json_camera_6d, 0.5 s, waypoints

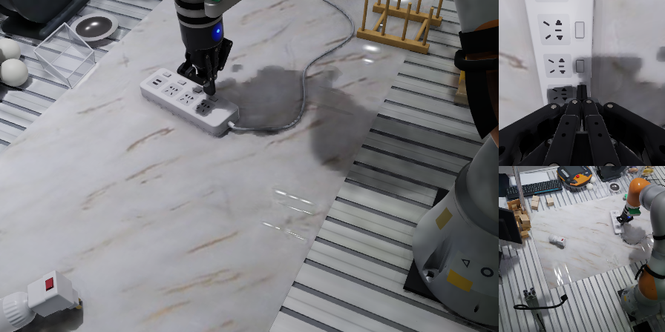R -77 -150 1067, 4 67 75, 63 -60 50, 0. Camera 743, -4 -67 -74
{"arm": {"position": [-0.077, -0.150, 1.067], "rotation": [-0.777, -0.447, 0.443, 0.628, -0.597, 0.499], "gripper": 0.000}}

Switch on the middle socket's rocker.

{"arm": {"position": [-0.093, -0.153, 1.080], "rotation": [-0.778, -0.446, 0.444, 0.627, -0.598, 0.499], "gripper": 0.000}}
